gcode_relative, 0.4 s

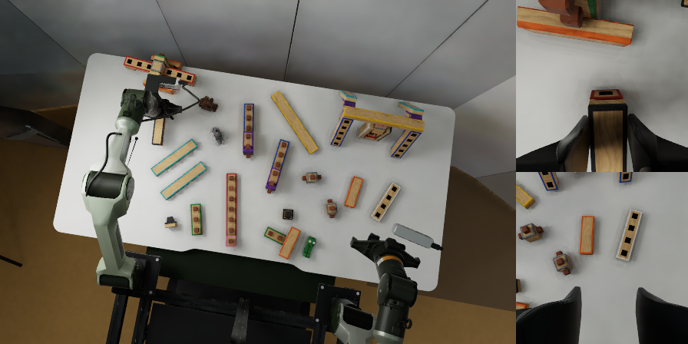R 216 -336 239, 44 -5 -90, -13 -99 -1, 39. L 483 331 51, 15 1 -99, 8 -100 0, 31. Camera 210 -23 1295, 11 2 -99, 18 -98 0

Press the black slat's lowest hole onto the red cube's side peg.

T2 G91 G1 X3.0 Y1.7 Z13.3 A0.2 B-1.7 C0.5 S0.0
